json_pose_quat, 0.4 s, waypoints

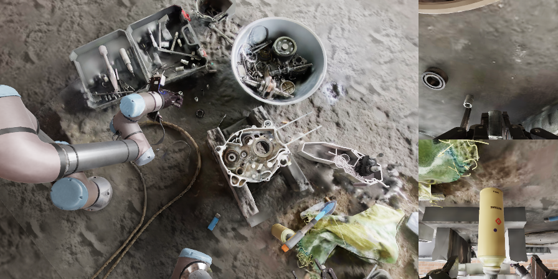R 427 -495 163, 31 85 -42, -94 34 0, 87. L 569 323 82, 62 1 -78, -17 98 -12, 18. Camera 374 -68 1097, 14 15 -98, 71 -71 0
{"right": {"position": [0.427, -0.495, 0.163], "rotation": [0.441, -0.484, 0.690, 0.308], "gripper": 0.087}, "left": {"position": [0.569, 0.323, 0.082], "rotation": [0.329, -0.099, 0.939, -0.029], "gripper": 0.018}}

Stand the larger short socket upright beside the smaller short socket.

{"left": {"position": [0.580, 0.278, 0.030], "rotation": [0.489, 0.003, 0.872, -0.002], "gripper": 0.000}}
